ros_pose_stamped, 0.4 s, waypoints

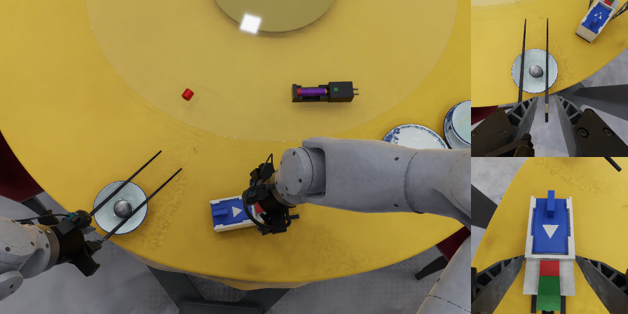R 316 -76 34, -8 35 -93, 97 25 1, 78. L 220 234 98, 28 -24 -93, -64 -77 0, 29. Camera 130 -48 940, 31 3 -95, 8 -100 0
right_pose: {position: {x: 0.3160, y: -0.0760, z: 0.0336}, orientation: {x: -0.601, y: -0.778, z: -0.115, w: 0.143}}
right_gripper: {position: 0.0781}
left_pose: {position: {x: 0.2198, y: 0.2342, z: 0.0985}, orientation: {x: 0.923, y: -0.334, z: 0.177, w: 0.065}}
left_gripper: {position: 0.0293}

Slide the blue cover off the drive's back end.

right_pose: {position: {x: 0.3169, y: -0.0874, z: 0.0321}, orientation: {x: -0.597, y: -0.769, z: -0.144, w: 0.179}}
right_gripper: {position: 0.0778}
left_pose: {position: {x: 0.2198, y: 0.2342, z: 0.0984}, orientation: {x: 0.923, y: -0.334, z: 0.178, w: 0.065}}
left_gripper: {position: 0.0301}
